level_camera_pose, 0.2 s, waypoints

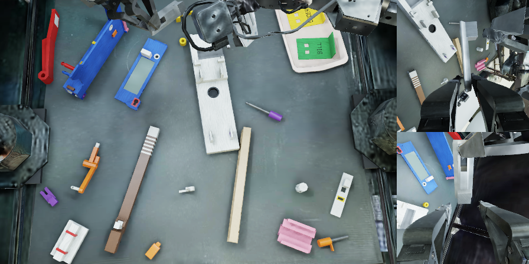R -14 568 372, -73 63 25, -37 -68 63, 34. L -84 568 336, 62 76 -20, 71 -66 -25, 9. Camera 874, -1 97 24, 100 1 0
R496642343427563525463432563034 L479642334562576480571434475009

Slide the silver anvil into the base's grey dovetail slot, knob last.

R494644344427563525463432563034 L479642334562575480571434475000
